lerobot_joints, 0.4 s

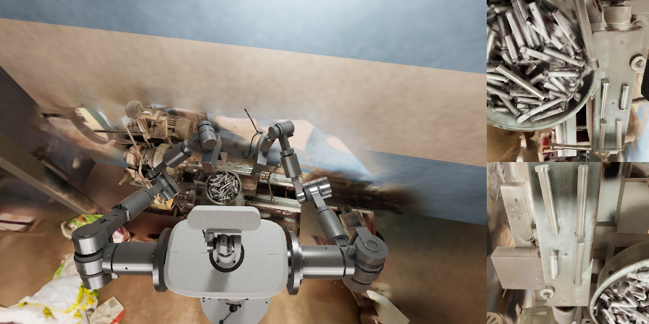R joints 155 -97 -108 -61 28 117 127, 536 -93 268, 4 22 -97, -99 14 -1, 94. L joints -139 -102 142 -88 -41 119 -151, 494 98 322, -1 -8 -100, 99 -17 1, 94. Camera -126 -36 1414, 51 0 -86, 2 -100 1
{"right_j1.pos": 154.9, "right_j2.pos": -97.2, "right_j3.pos": -107.5, "right_j4.pos": -61.5, "right_j5.pos": 27.6, "right_j6.pos": 117.1, "right_j7.pos": 127.1, "right_grip.pos": 100, "left_j1.pos": -139.3, "left_j2.pos": -102.1, "left_j3.pos": 142.5, "left_j4.pos": -88.3, "left_j5.pos": -40.8, "left_j6.pos": 119.4, "left_j7.pos": -151.1, "left_grip.pos": 100}

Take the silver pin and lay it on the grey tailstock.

{"right_j1.pos": 155.1, "right_j2.pos": -96.4, "right_j3.pos": -106.0, "right_j4.pos": -63.2, "right_j5.pos": 27.2, "right_j6.pos": 119.5, "right_j7.pos": 126.3, "right_grip.pos": 99, "left_j1.pos": -139.3, "left_j2.pos": -102.1, "left_j3.pos": 142.5, "left_j4.pos": -88.3, "left_j5.pos": -40.8, "left_j6.pos": 119.4, "left_j7.pos": -151.1, "left_grip.pos": 100}
